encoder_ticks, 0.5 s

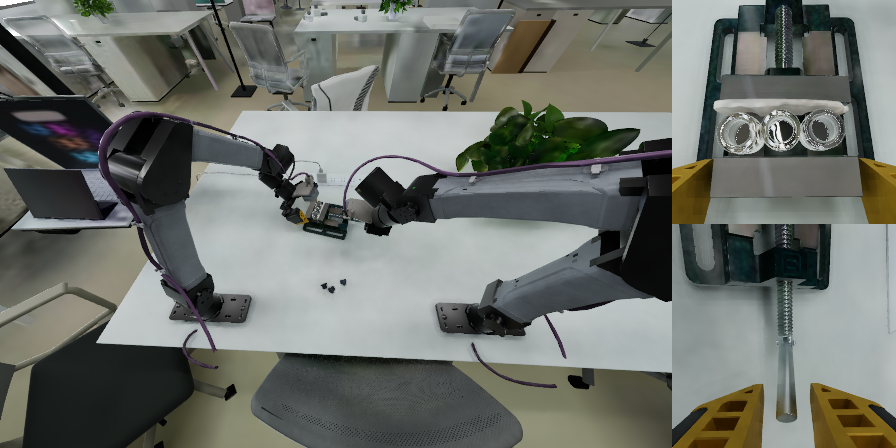R joints 53 93 57 -29 16 -31, 254 -85 78, 46 16 -87, 88 -20 43, 25. L joints -20 116 73 -41 40 80, 319 118 38, -14 -63 -76, -98 22 0, 84. Camera -79 2 554, 55 4 -83, 4 -100 -2
2654,3104,2691,1721,2230,1696,25,1816,3367,2884,1583,2504,2956,84

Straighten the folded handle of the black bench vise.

2654,3104,2691,1721,2230,1696,14,1816,3367,2884,1583,2504,2956,75
